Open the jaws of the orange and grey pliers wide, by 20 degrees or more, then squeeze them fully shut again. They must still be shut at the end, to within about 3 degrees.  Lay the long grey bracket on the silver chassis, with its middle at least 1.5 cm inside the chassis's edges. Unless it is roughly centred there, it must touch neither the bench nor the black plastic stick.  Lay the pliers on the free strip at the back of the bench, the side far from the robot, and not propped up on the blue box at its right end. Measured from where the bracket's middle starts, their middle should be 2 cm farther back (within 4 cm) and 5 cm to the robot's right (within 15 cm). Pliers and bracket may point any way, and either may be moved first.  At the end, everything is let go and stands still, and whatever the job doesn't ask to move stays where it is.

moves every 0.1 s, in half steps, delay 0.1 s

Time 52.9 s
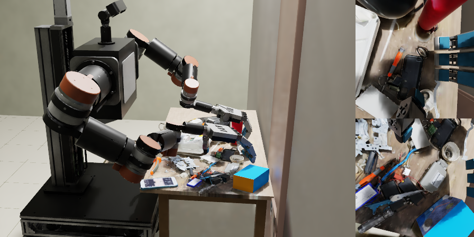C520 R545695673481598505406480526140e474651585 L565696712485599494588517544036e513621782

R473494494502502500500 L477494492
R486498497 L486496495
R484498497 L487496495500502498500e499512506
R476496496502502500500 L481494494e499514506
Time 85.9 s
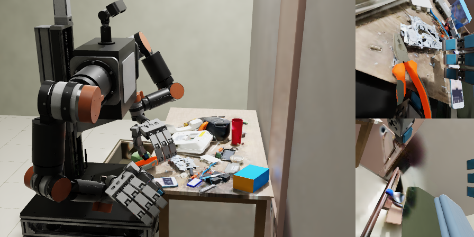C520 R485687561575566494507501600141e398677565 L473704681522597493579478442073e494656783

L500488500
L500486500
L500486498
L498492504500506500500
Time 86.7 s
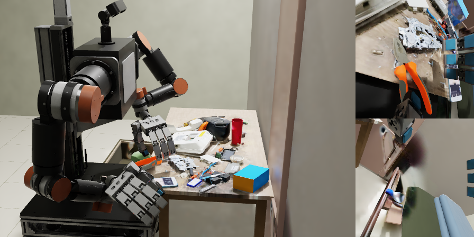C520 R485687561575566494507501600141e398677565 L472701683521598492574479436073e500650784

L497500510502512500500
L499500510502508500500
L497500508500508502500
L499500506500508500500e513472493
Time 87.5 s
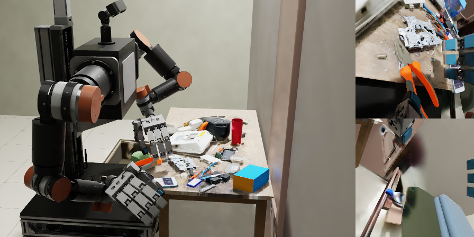C520 R485687561575566494507501600141e398677565 L471701687518598492565481427073e505641785

Le507482491
L500500502500504500500e507480487
L498498502502506500500
L498500504502504500500
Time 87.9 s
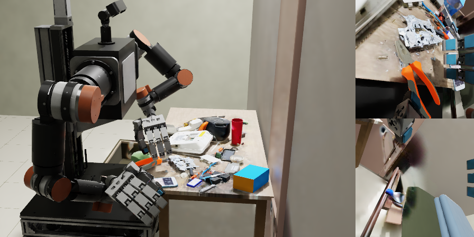C520 R485687561575566494507501600141e398677565 L470701688518598491563482424073e506638784

L498500504500504500500
L499500506500506500500
L499500506e507480491
L498500504500504500500e505480486
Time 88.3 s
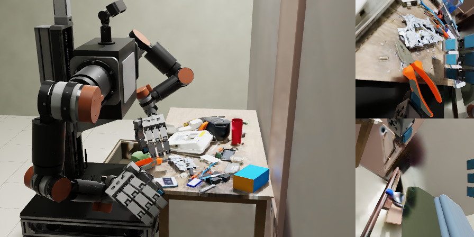C520 R485687561575566494507501600141e398677565 L470701689517598491560482422073e507636784

L498498502502506500500
L500498504502506500500
hold
hold
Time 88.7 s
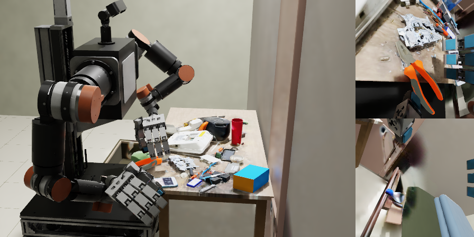C520 R485687561575566494507501600141e398677565 L470701689517598491557483420073e508633783

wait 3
L500502500
L500504500502500500500
L498506502
L500504500502500500500
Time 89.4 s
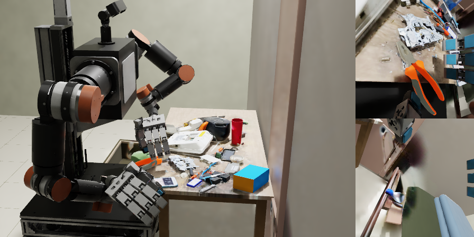C520 R485687561575566494507501600141e398677565 L470701690517598492557484420073e508632783

L500506500504500500500e499492486
L500504500e499490484
L500504500502500498500
L500504500
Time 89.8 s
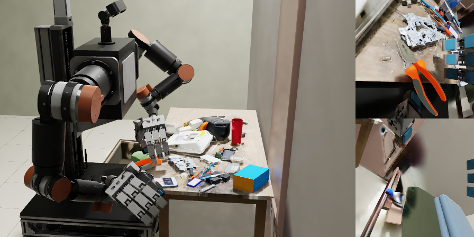C520 R485687561575566494507501600141e398677565 L470702690517598494557485419073e508631781

L500504500504500500500
L500506502
hold
L500504500
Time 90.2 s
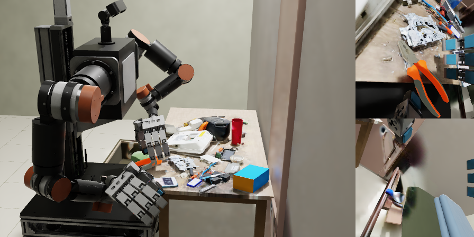C520 R485687561575566494507501600141e398677565 L470703690518598496557486419073e508631780

L500504500502500500500
L500504500
L500504498
L500506500502500500500
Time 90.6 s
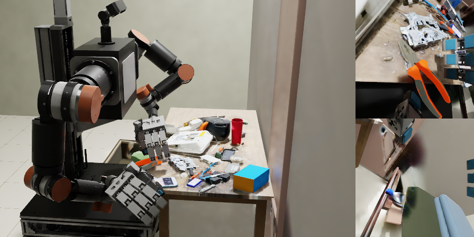C520 R485687561575566494507501600141e398677565 L470704690518598497557487419073e508631779

L500504500
L500504498502500500500
L500504500
L500504500502500500500
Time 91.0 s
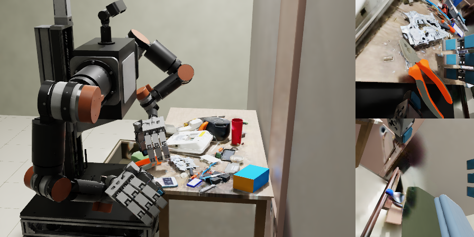C520 R485687561575566494507501600141e398677565 L470705690518598499557488419073e508631779

L500506500
L500504498
L500504500
L500504500
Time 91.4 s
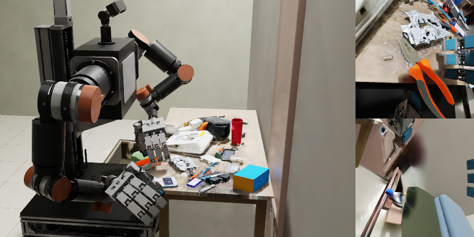C520 R485687561575566494507501600141e398677565 L470706690518598499557489419073e508631779

L500506500
L500506500
L500506500
L500504500
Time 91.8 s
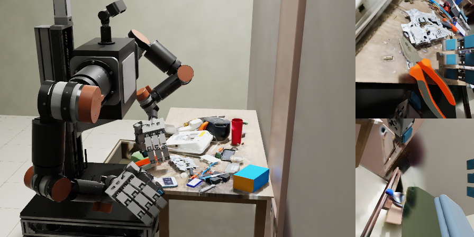C520 R485687561575566494507501600141e398677565 L470707690518598499557489419073e508632779

L500504500
L500506500
hold
L500502500
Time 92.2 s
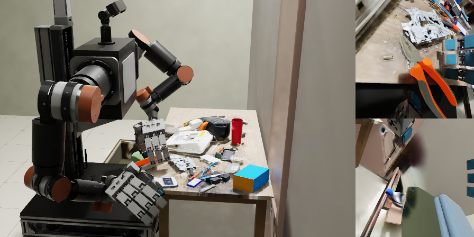C520 R485687561575566494507501600141e398677565 L470708690518598499557489419073e507633779

L500504500
L500506500
L500506500
L500504500
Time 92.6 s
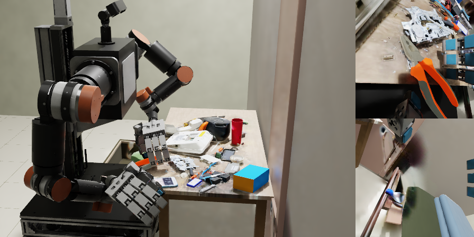C520 R485687561575566494507501600141e398677565 L470709690518598499557489419074e507633779

L500504500
L500506500
L500506500
L500506500
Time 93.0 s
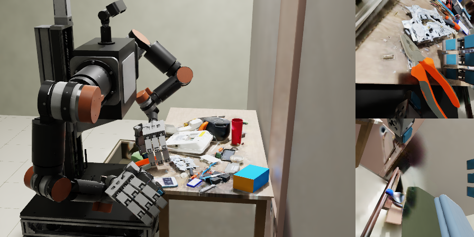C520 R485687561575566494507501600141e398677565 L470710690518598499557489419074e507634779

hold
L500502500
L500504500
hold
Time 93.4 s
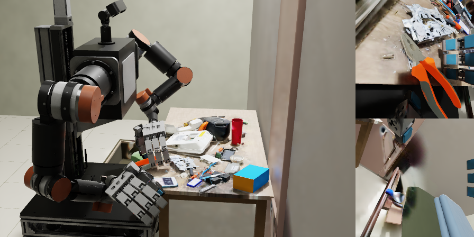C520 R485687561575566494507501600141e398677565 L470710690518598499557489419074e507635779

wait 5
L502500498
L504500496
L504500496
L504500496
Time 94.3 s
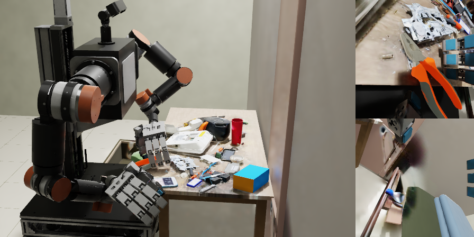C520 R485687561575566494507501600141e398677565 L470711689518598499557489419074e506635779

hold
L502498496502500500489
L502500496502500500489
L504498496e501506508
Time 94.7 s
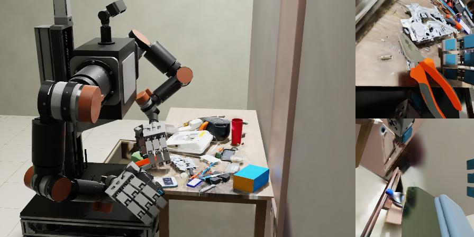C520 R485687561575566494507501600141e398677565 L471711689518598500557490419066e507634778

L504500496e501506508
hold
L500500498500500500489
L500500500500500502489
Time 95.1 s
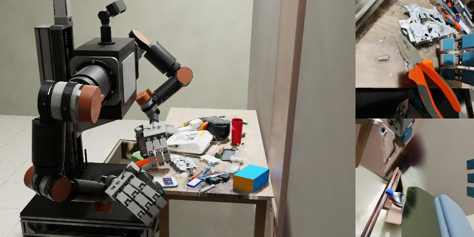C520 R485687561575566494507501600141e398677565 L471711688518598500557489419060e507635779

hold
hold
hold
hold
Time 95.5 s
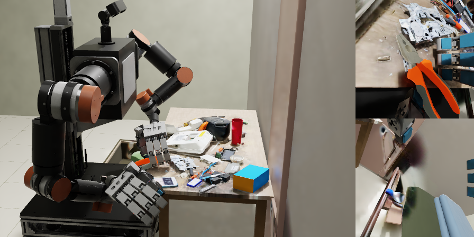C520 R485687561575566494507501600141e398677565 L471711688518598500557490419050e507635779

L500500500500500500487
L500500500500500500487
hold
hold
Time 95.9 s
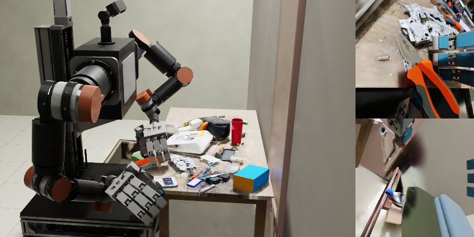C520 R485687561575566494507501600141e398677565 L471711688518598500557490419040e507635779

hold
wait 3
L500500500500500500486
L500500500500500500486
hold
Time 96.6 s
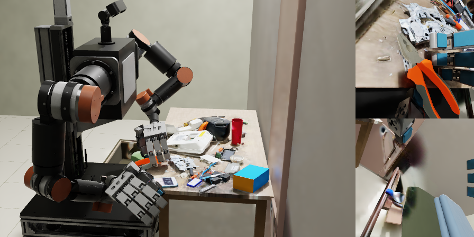C520 R485687561575566494507501600141e398677565 L471711688518598500557490419029e507635779

hold
hold
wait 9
L500496500
L500494500
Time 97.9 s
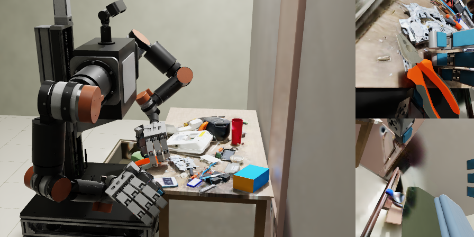C520 R485687561575566494507501600141e398677565 L471711688518598500557490419029e507635779

L502490500
L502488500
L502486500
L502482500
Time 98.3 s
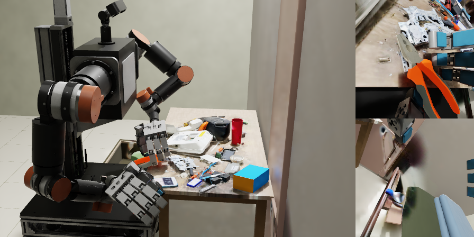C520 R485687561575566494507501600141e398677565 L471709688518598500557490419029e507633779

L504476498
L504472498
L502484500
hold
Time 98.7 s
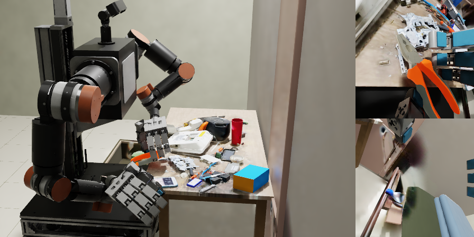C520 R485687561575566494507501600141e398677565 L472704688518598500557490419029e509629779

hold
hold
L510496497498498500500
L522492494
L522492494
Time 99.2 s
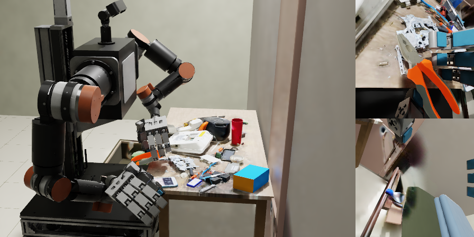C520 R485687561575566494507501600141e398677565 L473703688517598500558490419029e509629779

L524490494500496498500
L526490496
L526490494500496500500
L528490493
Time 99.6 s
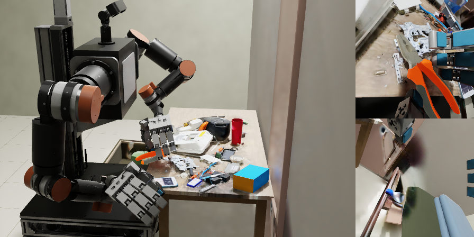C520 R485687561575566494507501600141e398677565 L478701686518598500560489420029e510626780

L522490494500496500500
L524490496500494500500
L524488494500494500500
L526488494500494500500
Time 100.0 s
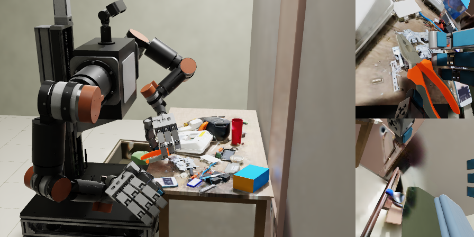C520 R485687561575566494507501600141e398677565 L483699685518598501562489423029e511623780

L526488494500494500500e505498512
L526488496500494500500e503500512
L524488496500494500500
L524488494500494500500
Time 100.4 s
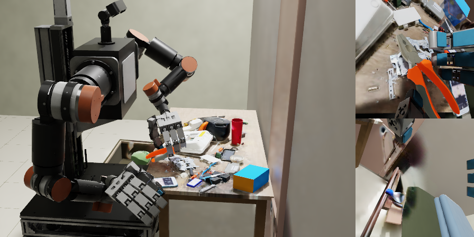C520 R485687561575566494507501600141e398677565 L489697684518598502566490425028e512622782

L524490494500492500500
L526490496500492500500
L526490496500492500500
L528490495500492500500e503504512
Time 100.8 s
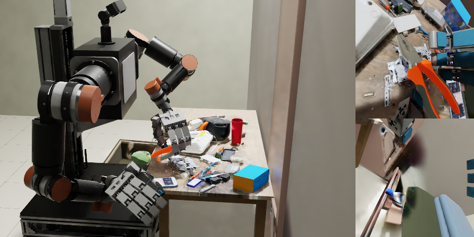C520 R485687561575566494507501600141e398677565 L494695683518598503570490429028e512620782

L526490496500492500500e503506514
L526490498500492500500
L524492498500494500500
L524492498498492500500
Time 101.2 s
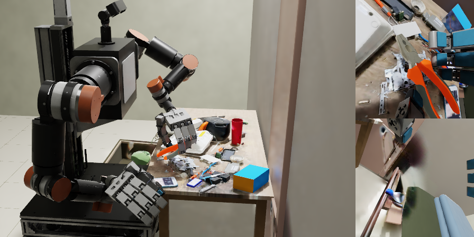C520 R485687561575566494507501600141e398677565 L500693682518598504574490433028e513620783

L526492500498490500500
L526494500500490500500
L526492500500490500500
L526492500500492500500e501504510
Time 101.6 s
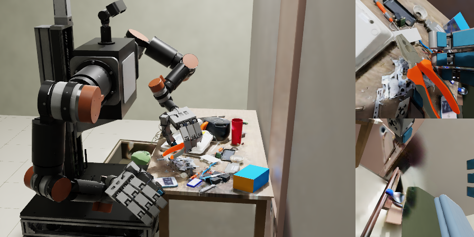C520 R485687561575566494507501600141e398677565 L505691682517598505578489439028e513619783

L528492501500492500500e501508512
L526494502500490500500
L526494502500490500500
L526494502500490500500
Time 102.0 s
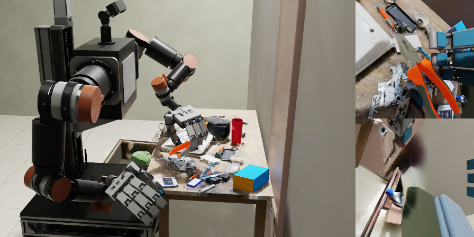C520 R485687561575566494507501600141e398677565 L511690683517598506582489444028e513620784

L528494501500490500500
L526494502500490500500
L526494504500490500500e501506506
L526494504500490500500e501506506
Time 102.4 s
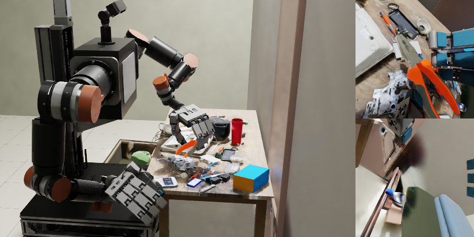C520 R485687561575566494507501600141e398677565 L517688683517598508586489451028e513619784

L526496504500490500500
L526496502500490500500
L526498504498490500500
L526498504498490500500
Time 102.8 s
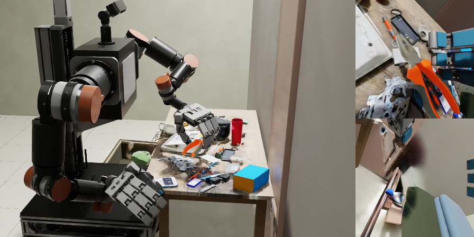C520 R485687561575566494507501600141e398677565 L523688684516598509590489457028e513620784

L527500506500490500500
L527498506500490500500
L528498503500490500500
L522500502500492500500
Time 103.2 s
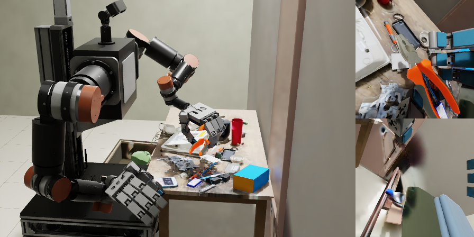C520 R485687561575566494507501600141e398677565 L529687685515598510593489464028e513620784

L521500506500492500500
L525500510500490500500
L527500510500490500500
L525500510500490500500
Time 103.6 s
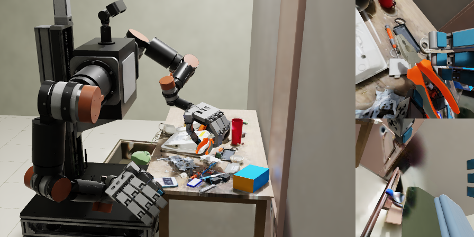C520 R485687561575566494507501600141e398677565 L534687687515598511595489471028e513620784

L525500510500490500500e499492492
L525500510500490500500e499490492
L523500508500492498500
L523500510498492500500
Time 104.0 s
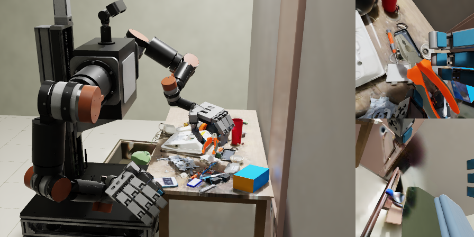C520 R485687561575566494507501600141e398677565 L539687689514598512597489478028e513619783

L523500512500490500500
L525500514500490500500
L523500512498492500500
L525502514500490500500
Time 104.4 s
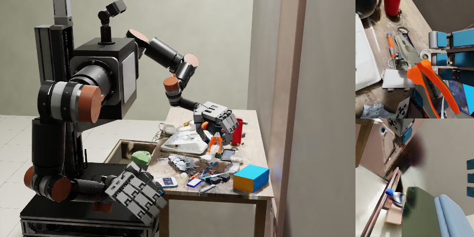C520 R485687561575566494507501600141e398677565 L544687691513598512598489485028e513619783

L523502512500490500500e499492490
L523500512500492500500e499490492
L515498507
L515500507500494498500
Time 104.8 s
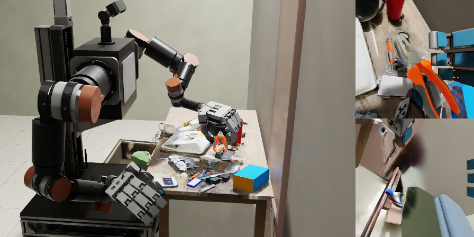C520 R485687561575566494507501600141e398677565 L549688694512598513599489491028e513618782

L521502512500492498500
L523502514500492500500
L525500514500492500500
L525500512498492500500
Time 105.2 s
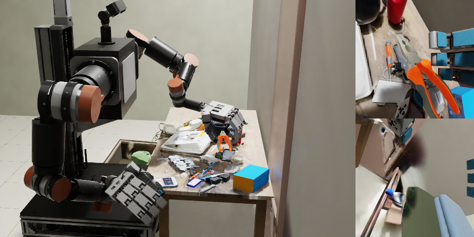C520 R485687561575566494507501600141e398677565 L553688696513598513599488496028e513619782

L523502512498490500500
L523502514500490500500
L523502512500492500500e499492492
L525502512500494500500e499490492
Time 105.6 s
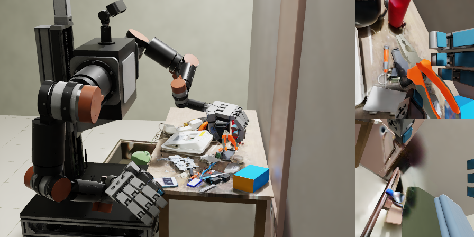C520 R485687561575566494507501600141e398677565 L559688699511598513599488503028e513619782

L527502510502494500500
L525502512500492500500
L523502510500492500500
L525504512500494500500
